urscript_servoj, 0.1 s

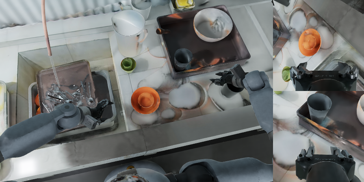R joints -124 5 76 80 46 -27 -43, 465 -615 180, 55 14 -82, 43 -89 14, 48. L joints 127 43 -76 -119 -27 7 28, 412 18 229, 19 -54 -82, -62 58 -53, 90. Camera 75 -30 1253, 37 -10 -92, -27 -96 0
servoj([-2.1653, 0.0801, 1.3238, 1.4013, 0.8031, -0.4699, -0.7464]) # right
rq_move(136) # right
servoj([2.2146, 0.7564, -1.3220, -2.0802, -0.4706, 0.1136, 0.4965]) # left
rq_move(29) # left

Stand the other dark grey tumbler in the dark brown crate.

servoj([-2.1580, 0.1782, 1.3695, 1.4120, 0.7433, -0.4778, -0.7789]) # right
rq_move(135) # right
servoj([2.1587, 0.6654, -1.2842, -2.0976, -0.4331, 0.0586, 0.5479]) # left
rq_move(28) # left
